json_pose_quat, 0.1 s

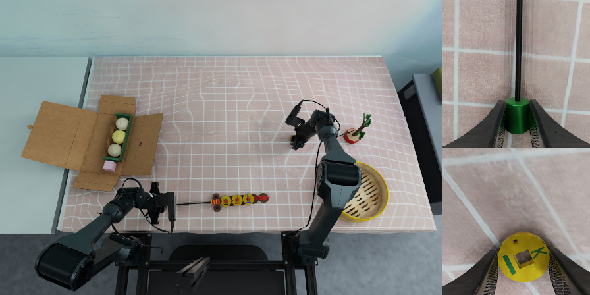R 413 -327 13, 9 11 -99, 83 -55 1, 41. L 145 199 22, 1 -22 -98, -100 -7 0, 19. Camera 6 -21 1016, 35 0 -94, 0 -100 0
{"right": {"position": [0.413, -0.327, 0.013], "rotation": [0.029, -0.879, -0.471, -0.065], "gripper": 0.041}, "left": {"position": [0.145, 0.199, 0.022], "rotation": [0.075, 0.726, -0.679, 0.079], "gripper": 0.019}}

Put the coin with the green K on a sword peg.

{"right": {"position": [0.411, -0.327, 0.025], "rotation": [0.030, -0.881, -0.468, -0.064], "gripper": 0.028}, "left": {"rotation": [0.076, 0.726, -0.679, 0.078], "gripper": 0.005}}
